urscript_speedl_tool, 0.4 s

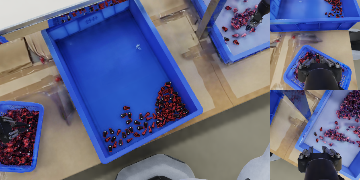R 448 964 518, 0 100 0, 58 0 82, 36. L -401 1005 126, 37 91 20, 46 0 -89, 15. Camera 1132, 0 97 26, 100 0 0

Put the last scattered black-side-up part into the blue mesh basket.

speedl(in_tool([0.000, 0.000, 0.000, 0.00, 0.00, 0.00]), a=5) # right
rq_move(150) # right
speedl(in_tool([-0.057, -0.028, 0.075, 0.00, -0.01, 0.00]), a=5) # left
rq_move(255) # left
